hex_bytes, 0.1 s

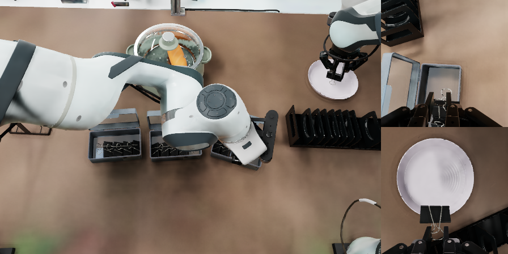R 518 736 579, 26 96 -12, 92 -28 -26, 20. L 191 747 319, 37 92 15, -21 23 -95, 21. Camera 863, 4 89 45, 100 -4 0

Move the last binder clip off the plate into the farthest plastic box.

800800800800800800FFE8237F180A81680985EFFE
